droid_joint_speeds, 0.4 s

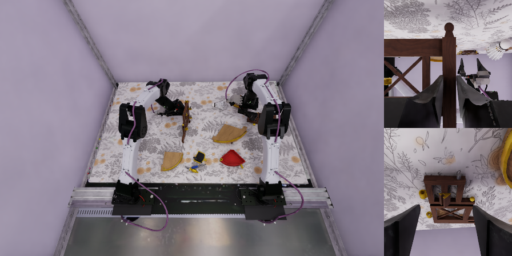R joints 3 141 127 -79 3 -72, 457 -327 52, -3 -6 -100, 96 -26 -2, 76. L joints -13 139 119 -69 40 -92, 433 64 87, -13 -63 -76, 98 -21 1, 18. Camera -121 10 858, 51 2 -86, 1 -100 -2

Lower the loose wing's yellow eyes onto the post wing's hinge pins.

[0.00, 0.00, 0.00, 0.00, 0.00, 0.00, 0.09, 0.00, 0.00, 0.00, 0.00, 0.00, 0.00, 1.00]
